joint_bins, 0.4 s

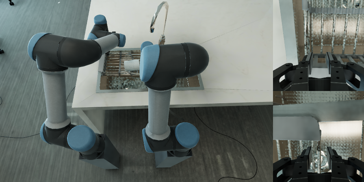R joints -176 -67 121 -151 -91 96, 517 -88 6, 12 0 -99, -99 4 -12, 26. L joints -196 -53 88 -124 -90 74, 688 194 37, 0 0 -100, -100 0 0, 24. Camera -192 -20 989, 49 0 -87, -3 -100 -2

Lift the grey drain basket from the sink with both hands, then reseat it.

128 133 128 123 128 128 71 128 129 129 126 128 128 73
